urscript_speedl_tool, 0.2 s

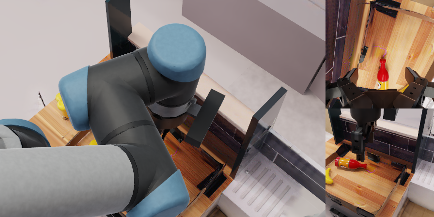R -4 766 350, -8 100 5, -46 1 -89, 85. Camera 852, 0 89 46, 100 0 0

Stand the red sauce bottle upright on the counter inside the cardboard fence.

speedl(in_tool([0.001, 0.000, -0.003, -0.01, 0.01, -0.01]), a=5)
rq_move(0)
